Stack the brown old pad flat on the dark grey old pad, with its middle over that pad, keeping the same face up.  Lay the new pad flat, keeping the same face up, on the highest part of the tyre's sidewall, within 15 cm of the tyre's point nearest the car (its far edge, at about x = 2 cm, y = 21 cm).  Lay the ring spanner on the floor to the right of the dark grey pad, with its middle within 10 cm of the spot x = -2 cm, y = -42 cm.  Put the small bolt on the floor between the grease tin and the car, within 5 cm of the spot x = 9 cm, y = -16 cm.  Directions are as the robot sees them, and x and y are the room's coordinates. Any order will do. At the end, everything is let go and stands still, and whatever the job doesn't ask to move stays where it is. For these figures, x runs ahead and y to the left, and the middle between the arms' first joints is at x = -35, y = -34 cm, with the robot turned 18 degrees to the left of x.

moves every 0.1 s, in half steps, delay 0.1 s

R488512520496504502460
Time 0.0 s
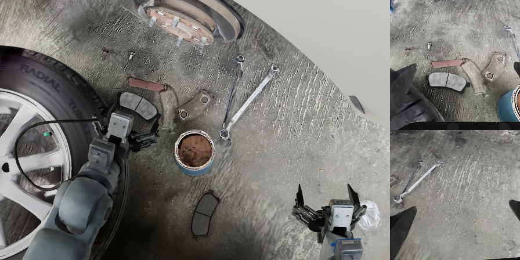C578 R569805290501558581600499500102e574730146 L469808331525561575595499469101e416749192

R478524537490510503460
R458538570483518508460
R445550591477524511471e451614607
R435550611475528513484e434620639
R433552613471528514492
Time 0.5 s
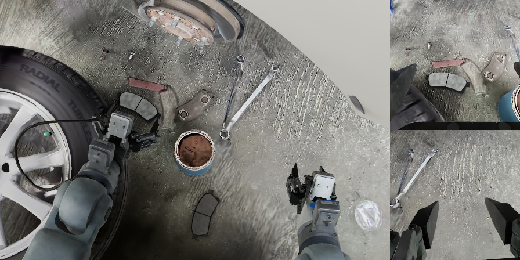C578 R562815302509571570599503484052e565746161 L469808331525561575595499469101e416749192

R429554613470532516500
R435554615469530514500
R437558614467528512500
R435558615469530512500
R438558606471528510500
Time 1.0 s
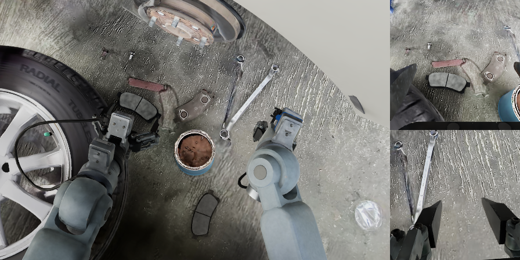C578 R546830327515589542589507454048e559765206 L469808331525561575595499469101e416749192

R446558599473524507500e523474703
R466542581480516504500e532466659
R485530562490508499500
R497520529494504497500
R497508506e507492523
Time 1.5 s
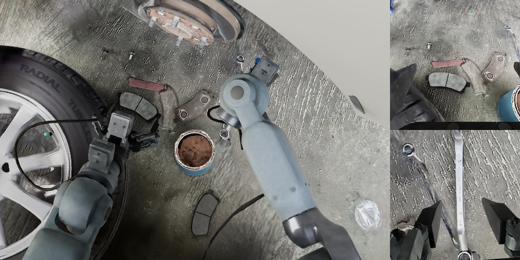C578 R535841346514596524579504439048e559761243 L469808331525561575595499469101e416749192

hold
hold
hold
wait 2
R504524503
R506548503
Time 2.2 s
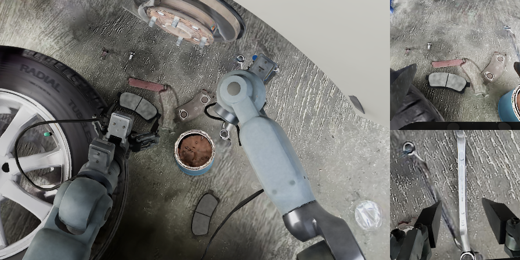C578 R534842347514596523579503439048e560759247 L469808331525561575595499469101e416749192

R508564501
R506566501e520484532
R502550502e524484533
R510532503
R504516501500498498460
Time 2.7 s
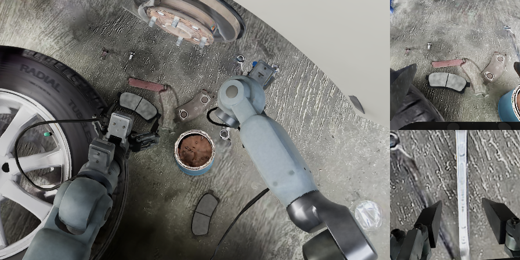C578 R535855348514596523579503439048e562757252 L469808331525561575595499469101e416749192

R500508500498498500460
R496502502500500500463e520490516
R494498501500500500482e524488517
R502496502500498498488
R502494502500498500488
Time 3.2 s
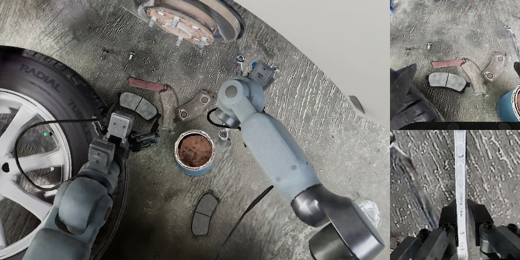C578 R535857348514596522579502439013e565755254 L469808331525561575595499469101e416749192

R502468498502500500488
R501442496
R496430497e546494496
R498428496e549490502
R502452504
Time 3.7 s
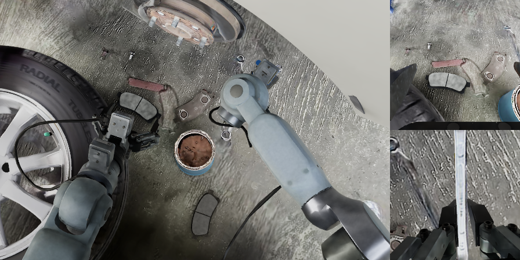C578 R537847346515597521579501438013e571755253 L469808331525561575595499469101e416749192

R493478507
R492496503
R494498501
R496500500
R496500500
R496500500
R496500500
R496500500
hold
R506498481
R513498460
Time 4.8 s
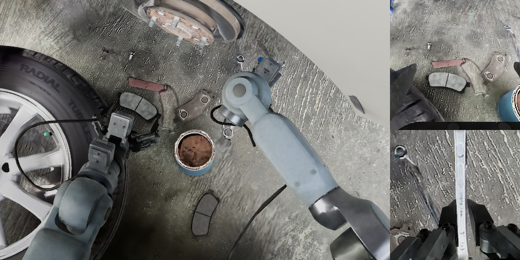C578 R537843346515596523579503439013e575755252 L469808331525561575595499469101e416749192

R529500424
R538498401e573508425
R542498382e582502411
R542496378
R537502375
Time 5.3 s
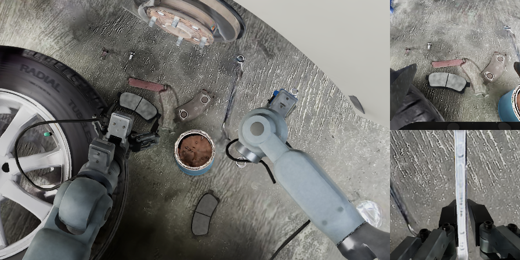C578 R546843325515596523579502439013e589756236 L469808331525561575595499469101e416749192

R537506375
R537518377
R535526375
R529538394
R522544415e518486435
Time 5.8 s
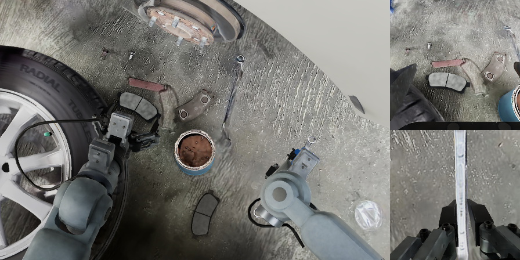C578 R556847296515596523579503439013e603752214 L469808331525561575595499469101e416749192

R512542452e499498460
R509542473
R509530493
R503520496
R502510498
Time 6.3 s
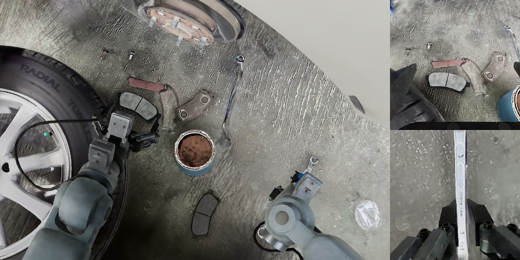C578 R558856287515596523579503439013e604751206 L469808331525561575595499469101e416749192

R502504498
hold
hold
R500500498498498500524 L505510507496490499470
R500500498498498500524 L510518515492482497470
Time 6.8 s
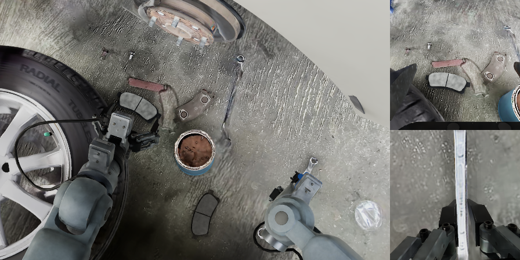C578 R558857287515596523579502439014e604751206 L469809331524561575596499470098e418750192

R502486500500500500521 L523526525485470494478
R502472500500500500507 L524532531481462492495e588548542
R500444498 L530532533480456488500e595546553
R499422494 L524534533481456490500
R493404495502500502540 L526538529478456489500
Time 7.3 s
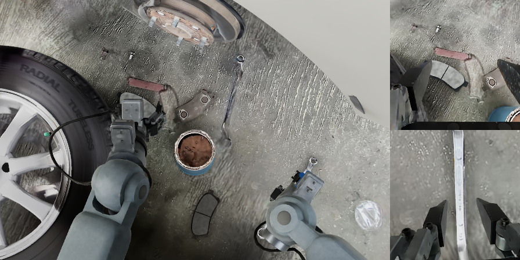C578 R558849286515596522579502439035e606750206 L472816337504571570600492503072e437759200

R493396495502500502540 L516538528477454491500
R493416495500498500540 L501540526477454493500e520522594
R494436499502498500538e503496490 L501538524481456492500e504516598
R498468500502500500527e499500492 L492540519479456493500
R500488500500500500516 L488542516479456493500
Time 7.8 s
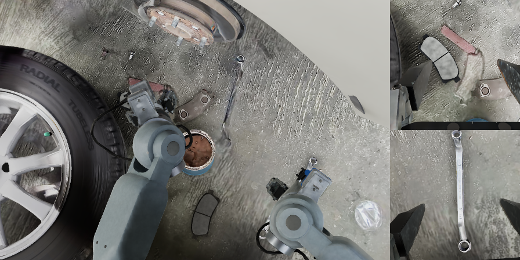C578 R557830285514596523580502440091e610747204 L474827342485585551588488546072e452765219

R502500498498500500505 L484540514479456493500e507502590
L477544511477456493500e501498591
L473544513479456494500
L471544512479456494500
L476542505483466494500e498490567
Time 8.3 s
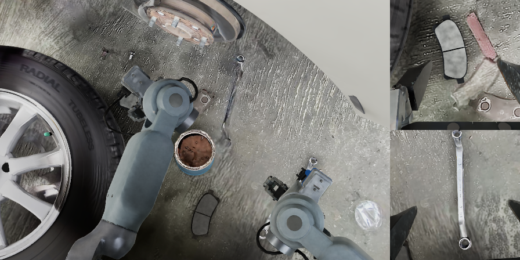C578 R556829284514596523580503439101e610747204 L469837345476594526562495578072e456765239

L479532507487474496500e484490554
L484518502492488499500
L494506503
hold
hold
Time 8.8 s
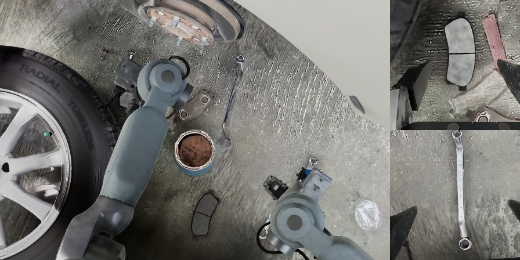C578 R557829285514596523580503440101e610747204 L466843345476596515550499587072e455763249

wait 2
L498522500
L494546501500498502500
L490562497
L492566499e465494524
L492550499e457492527
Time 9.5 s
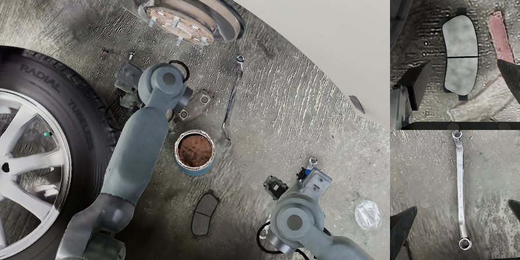C578 R557829285514596523580503440101e610747204 L466852346476596515549499587072e455763250

L486532502
L498516502500502500481
L502508500500500500481
L502502500500500500460e469494514
L500500500500500500460e462492517
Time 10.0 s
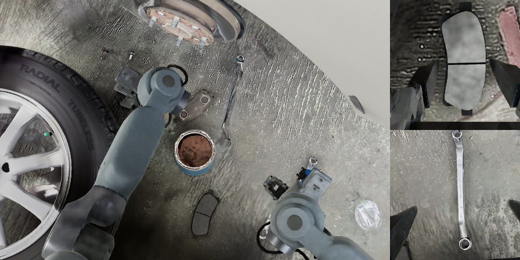C578 R557829285514596523580503440101e610747204 L465858346476596514549500587052e449762254

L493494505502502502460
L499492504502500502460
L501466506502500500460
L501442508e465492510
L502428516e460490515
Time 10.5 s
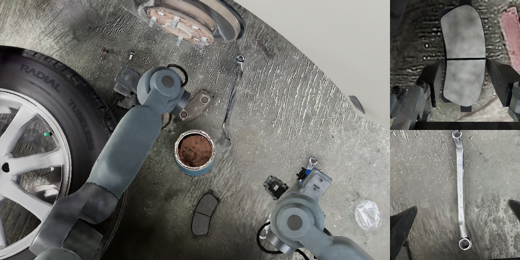C578 R557829285514596523580503440101e610747204 L464855345475596513549501587047e444761256

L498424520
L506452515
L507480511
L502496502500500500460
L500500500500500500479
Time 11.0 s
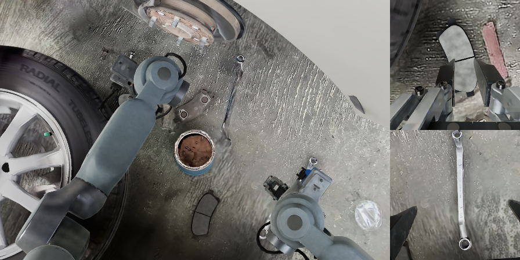C578 R557829285514596523580503440101e610747204 L464844347475596515549499587013e439760257

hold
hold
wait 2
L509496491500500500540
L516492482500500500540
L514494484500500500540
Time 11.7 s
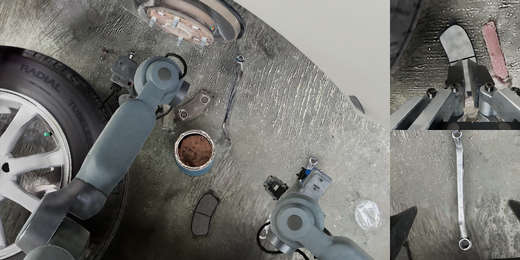C578 R557829285514596523580503440101e610747204 L464843347475596515549499587017e439760257

L509498493500500500540e492498503
L502500498500498500532e491496507
L498498502500500500521
L500498502500500500507
hold
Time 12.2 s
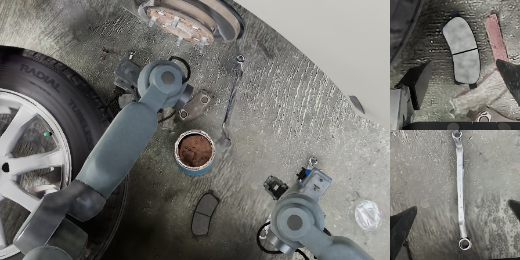C578 R557829285514596523580503440101e610747204 L466843345475596514549499587071e438760257

hold
hold
L498502502500490498500
L497506506500480496500
L495526509497470494500
L495546507497466492500e512490531
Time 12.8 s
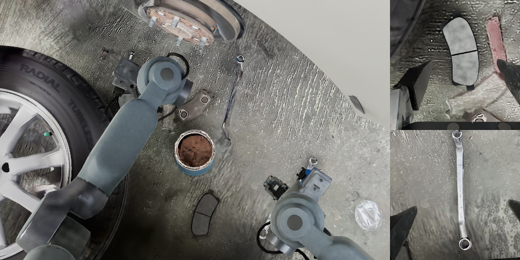C578 R557829285514596523580503440101e610747204 L465844346476596512541499591071e439760258

L492558503497478494500e501490528
L482560504498494500500
L490548499
L495532495
L500516498500500500482e490492513
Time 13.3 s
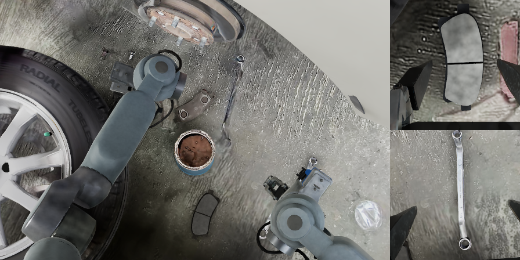C578 R557829285514596523580503440101e610747204 L464856347478597508529499596071e442758263

L502506500500500500482e482490516
L495500505500500502460
L499498504500500502460
L500496500500500500460
L500494500500500500460
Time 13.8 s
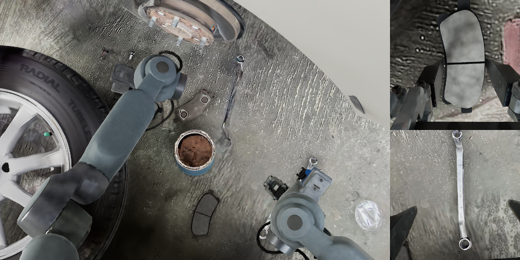C578 R557829285514596523580503440101e610747204 L464858347478597507529499596047e439757265

L500468504502500500460e471490510
L503444506e461486513
L502426518
L512426517
L510454513
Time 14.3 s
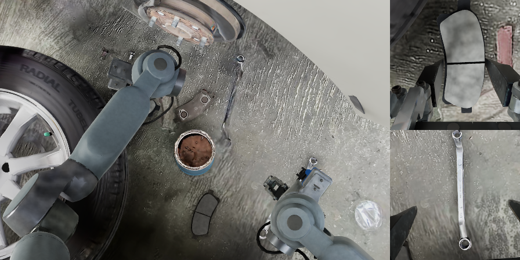C578 R557829285514596523580503440101e610747204 L463848346477597507529500596047e434755266

L505480509
L502496504
L500496502
L500496504
L500498504
L500498502
hold
L502496502
L502498504
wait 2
L502496504
L502496504
L499476506500502500490
L496454513500506500490
L491416525502512500490
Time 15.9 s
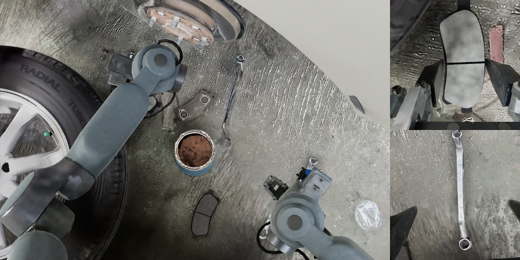C578 R557829285514596523580503440101e610747204 L464842347477597507530500595047e430752268

L490390529502518500490
L477370539506524501490
L470364538506530503490
L464380520504528501490e413384547
L456394516504526501490e424400523
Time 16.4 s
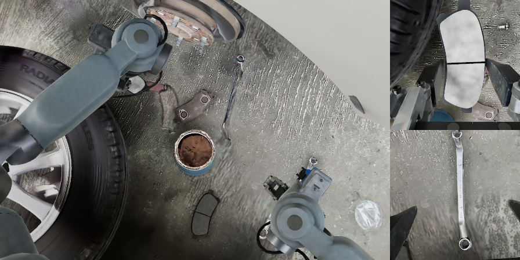C578 R557829285514596523580503440101e610747204 L459816352480597510545500589047e408732281

L437426498502522502490
L425450483502522502490
L405482461502524500490
L391500451500524500490e406432425
L399518448498520500490e423436433
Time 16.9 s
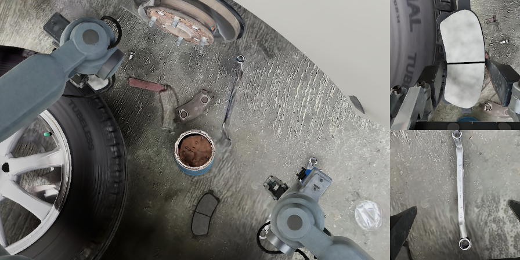C578 R557829285514596523580503440101e610747204 L439803348482597516563499578047e389714276

L416528458500516500490
L452534472500510500490
L475538479
L497530492
L496520497
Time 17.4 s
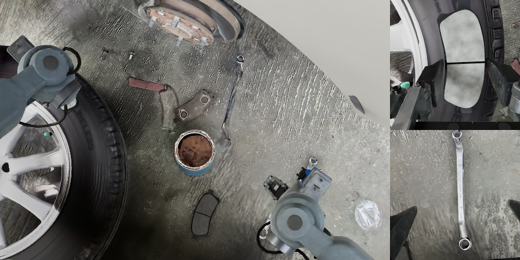C578 R557829285514596523580503440101e610747204 L425810341484597517570499571047e378706266

L498510500
hold
hold
hold
L500500500500502500520
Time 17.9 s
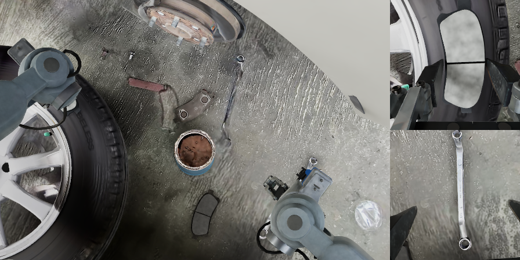C578 R557829285514596523580503440101e610747204 L424812341484597517570499571047e378706266

L500498500500502500520
L504476500500502500518
L506452497502504500506
L524444495504510500500
L539450487504514501500
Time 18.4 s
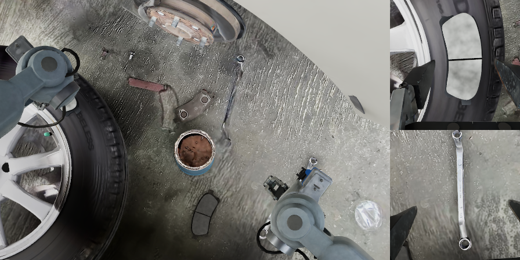C578 R557829285514596523580503440101e610747204 L425806340484597518572499570066e377705265

L574468477506522501484
L599480468508528501484
L622504461508534501488
L628516462508538501500
L615534472506536501500
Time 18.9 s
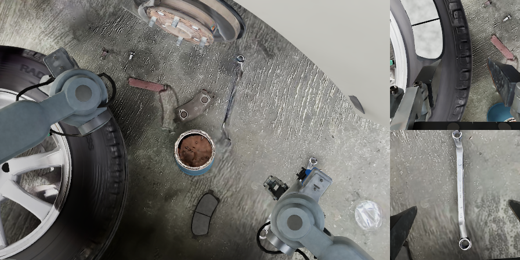C578 R557829285514596523580503440101e610747204 L445800336487595529586496552050e380708268

L599544488506534501500
L570556514506530503500
L544564531506526503500
L515576559507530505500
L499588577507536505500
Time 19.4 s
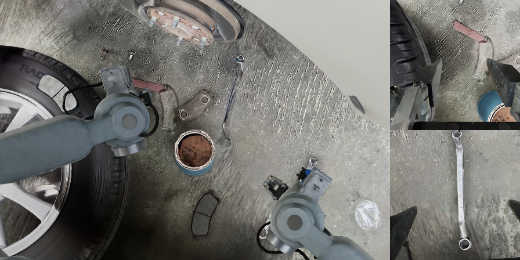C578 R557829285514596523580503440101e610747204 L466812340496592540597494524050e389717275

L481592589509534505500
L471588594509532507500
L463588593509528507500
L464586597509526505500
L459580590505516505500
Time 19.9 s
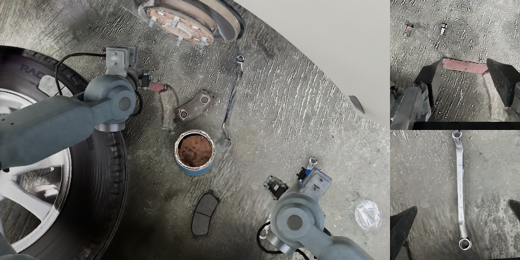C578 R557829285514596523580503440101e610747204 L465833362508588547600496491050e396721280

L458574584501506506500
L470554564
L473536546e535524510
L483518522e516516500
L491508507
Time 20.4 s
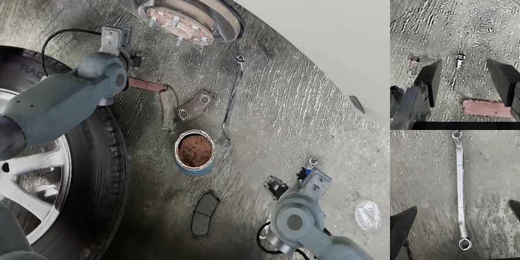C578 R557829285514596523580503440101e610747204 L459846378509587548599498485050e406726285

L498504498
hold
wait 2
L502530502498504500500
L504556503498508500500
L496558502
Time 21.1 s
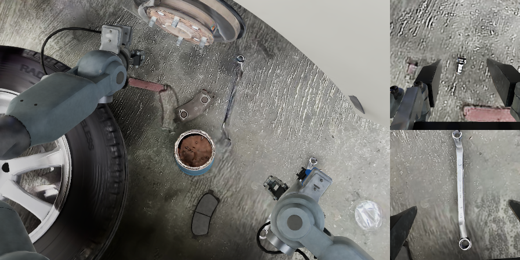C578 R557829285514596523580503440101e610747204 L460850379510587548599498483050e409728286

L486546504
L489524505500498502460
L494512503500498500460
L496504500500500500460
L498500500500500500480
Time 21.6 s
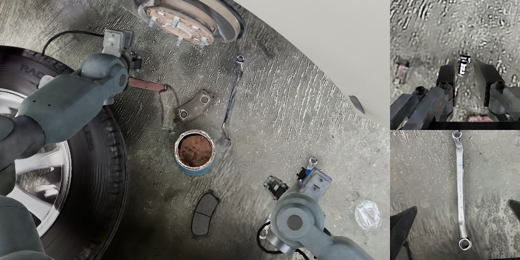C578 R557829285514596523580503440101e610747204 L459857380510588547598498483018e415731287

L498498498500500500486
L500494500500500500486
L500478496500500500486
L501464490
L503452492
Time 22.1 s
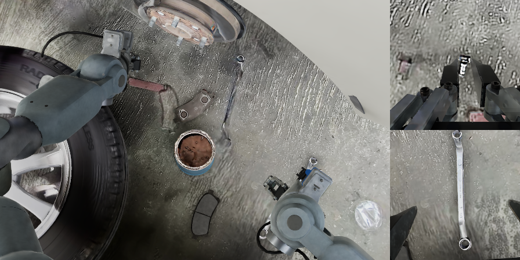C578 R557829285514596523580503440101e610747204 L459855379509588547599499483015e413730286

L509450491
L510468497
L508486501e495502493
L504496501e499508494
hold
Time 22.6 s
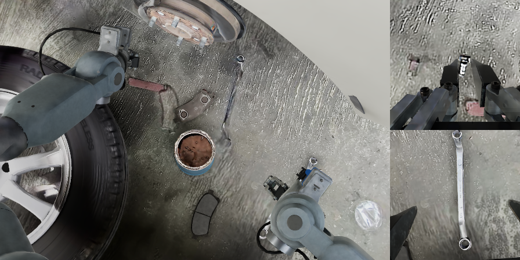C578 R557829285514596523580503440101e610747204 L459848378510588547598498483015e407727285

hold
hold
hold
L512498482
L522496465
L545494436
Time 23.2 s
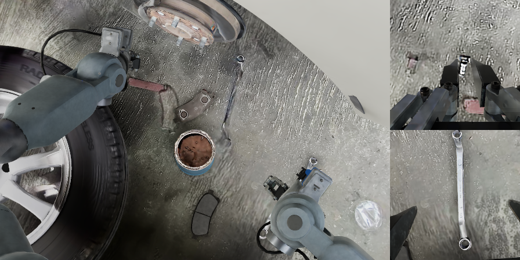C578 R557829285514596523580503440101e610747204 L460848376509588547599499483015e406728284

L557490419
L577488404494512499490
L584488399490520501490
L587486407488524503490e503512490
L594486412488526503490e514516496
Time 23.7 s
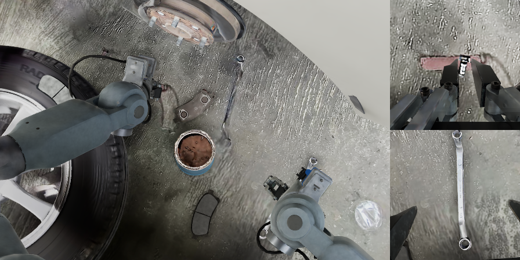C578 R557829285514596523580503440101e610747204 L475845355511590542597500475015e404729280

L608484430488526501490
L616484444488526503490
L618490461488526503490
L615494472488524503490
L589510485491518505490
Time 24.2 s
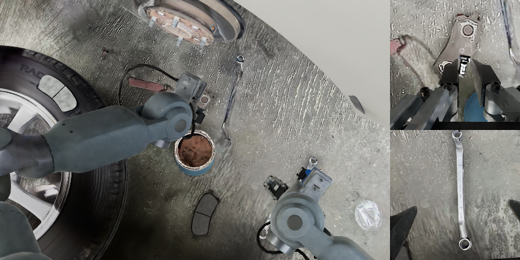C578 R557829285514596523580503440101e610747204 L502843339516594528588499453015e414733285

L568522494495514505490e568490546
L536546496495512505490e557484541
L513558506497512504490
L495556509499506504490
L489546505
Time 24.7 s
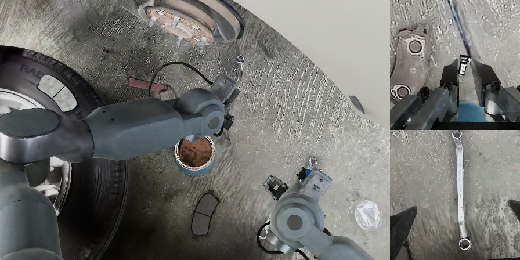C578 R557829285514596523580503440101e610747204 L517851336518596521582497443015e429733293

L494530503e520488516
L496522499e517482520
L493508507
L493502507
L497500504
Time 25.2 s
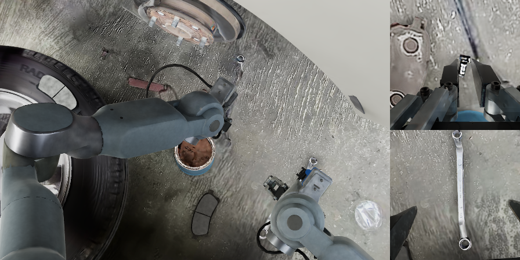C578 R557829285514596523580503440101e610747204 L516857336517596520582498442015e433732295

L499500504
L499500504
hold
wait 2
L500500500500500500528
L500498500500500500528
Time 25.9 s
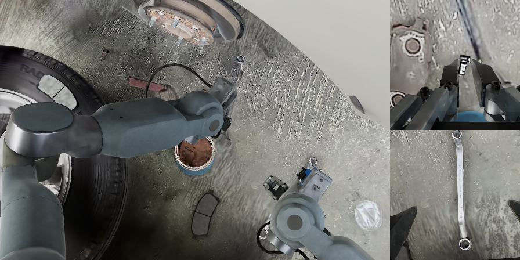C578 R557829285514596523580503440101e610747204 L515857337517596521582498443016e433731295

L498474498500502500524
L498450496500504500507e477460523
L492424499502516498500e459438531
L486410502506526497500
L460424505506528497521
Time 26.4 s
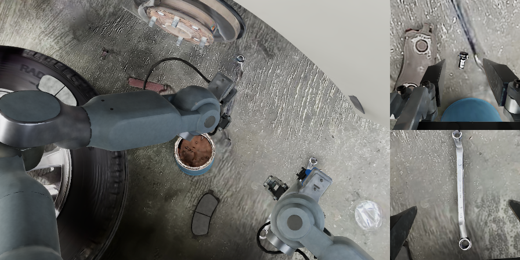C578 R557829285514596523580503440101e610747204 L514846337519596520578498437041e428724299

L450442504504530498521
L441478511502524500516e464432519
L450502520502520500505e486444520
L455526528504518501500
L457542531504514501500
